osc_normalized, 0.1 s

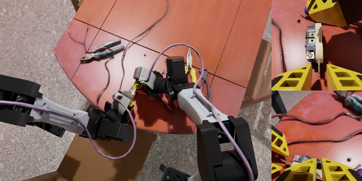R 261 18 66, -14 83 -54, 98 18 1, 6. L 192 27 33, 83 -13 -54, -14 -99 3, 18. Camera 46 -74 791, 25 12 -96, 41 -91 0

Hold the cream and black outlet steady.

[0.000, 0.000, 0.000, 0.000, 0.000, 0.000, 1.00, 0.000, 0.000, 0.000, 0.000, 0.000, 0.000, 0.85]
